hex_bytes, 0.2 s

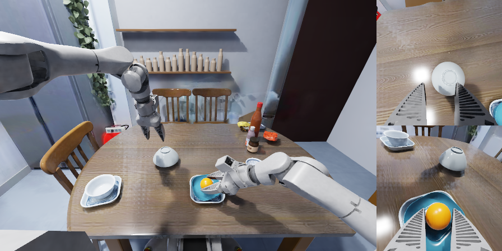R 84 547 478, -56 69 45, 46 -19 87, 62. L -165 413 649, 5 95 31, 98 1 -18, 71. Base. Camera 593, 0 47 88, 100 0 0

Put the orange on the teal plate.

85D8396C27F880B80677A800800800800800800664800800800
